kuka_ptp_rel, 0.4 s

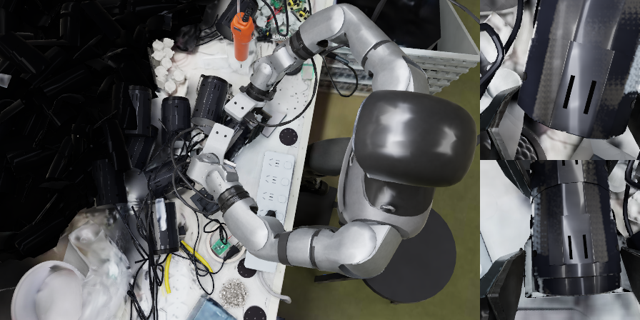R joints -57 -52 91 20 61 -6 25, 281 -86 46, 23 68 -70, 92 -39 -8, 75. L joints -65 18 -66 42 -2 24 -53, 312 -9 28, 1 -37 -93, -99 11 -5, 73. Camera 190 208 1061, 6 -22 -97, -96 -27 0

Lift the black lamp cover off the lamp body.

R: PTP_REL {A1 0.21, A2 0.67, A3 -0.19, A4 1.75, A5 0.35, A6 -0.59, A7 0.86}
R: GRIP(57.9)
L: GRIP(70.8)
